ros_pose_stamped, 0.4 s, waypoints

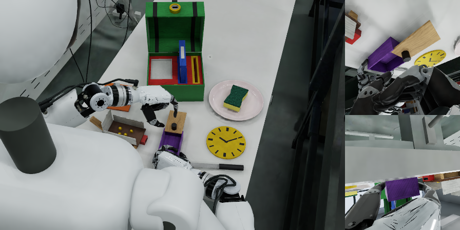R 336 -126 15, 86 30 -41, -27 95 14, 65, tips 10 88 190, 10 178 202, -6 116 148, -24 121 145, -43 126 152. L 412 -111 86, -26 -57 -78, 75 -63 22, 38, tips 36 100 188, 39 168 198, 43 120 148, 60 122 142, 74 130 132. Camera -249 -266 938, 62 13 -77, 21 -98 0
right_pose: {position: {x: 0.3360, y: -0.1262, z: 0.0149}, orientation: {x: -0.079, y: 0.837, z: 0.130, w: 0.525}}
right_gripper: {position: 0.0653}
right_thumb: {thumb_x: 0.0096, thumb_y: 0.0879, thumb_z: 0.1902}
right_index: {index_x: 0.0095, index_y: 0.1776, index_z: 0.2018}
right_middle: {middle_x: -0.0064, middle_y: 0.1162, middle_z: 0.1482}
right_ring: {ring_x: -0.0239, ring_y: 0.1209, ring_z: 0.1451}
right_little: {little_x: -0.0425, little_y: 0.1257, little_z: 0.1515}
left_pose: {position: {x: 0.4119, y: -0.1115, z: 0.0861}, orientation: {x: 0.869, y: 0.367, z: -0.243, w: 0.226}}
left_gripper: {position: 0.0378}
left_thumb: {thumb_x: 0.0363, thumb_y: 0.0998, thumb_z: 0.1882}
left_index: {index_x: 0.0391, index_y: 0.1680, index_z: 0.1975}
left_middle: {middle_x: 0.0430, middle_y: 0.1200, middle_z: 0.1484}
left_ring: {ring_x: 0.0602, ring_y: 0.1216, ring_z: 0.1421}
left_little: {little_x: 0.0744, little_y: 0.1301, little_z: 0.1317}

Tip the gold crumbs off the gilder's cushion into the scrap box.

right_pose: {position: {x: 0.3360, y: -0.1262, z: 0.0149}, orientation: {x: -0.078, y: 0.837, z: 0.131, w: 0.525}}
right_gripper: {position: 0.0183}
right_index: {index_x: 0.0095, index_y: 0.1775, index_z: 0.2018}
left_pose: {position: {x: 0.3775, y: -0.0600, z: 0.1104}, orientation: {x: 0.870, y: 0.382, z: -0.183, w: 0.251}}
left_gripper: {position: 0.0451}
